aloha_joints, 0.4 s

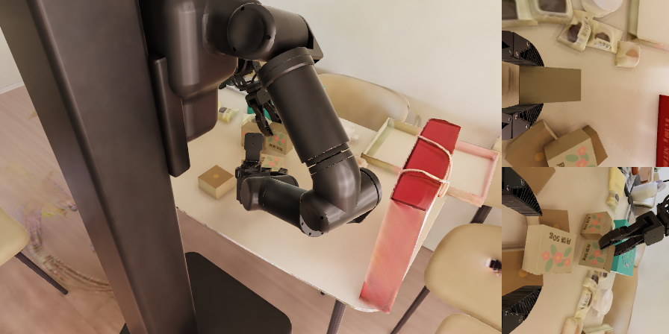R joints 17 -46 60 -114 -19 0 -41, 227 -67 121, 78 33 -52, 44 -90 8, 99. L joints -38 30 -59 -82 2 33 -55, 436 45 111, -2 -53 -85, -100 -7 7, 51. Camera -519 -587 905, 61 47 -65, 61 -79 0
[-0.665, 0.518, -1.025, -1.438, 0.031, 0.584, -0.960, 0.48, 0.298, -0.811, 1.049, -1.995, -0.328, 0.004, -0.709, 0.94]

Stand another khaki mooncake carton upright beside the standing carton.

[-0.650, 0.512, -1.043, -1.422, -0.005, 0.555, -0.911, 0.46, 0.315, -0.754, 1.040, -1.917, -0.347, -0.092, -0.712, 0.93]
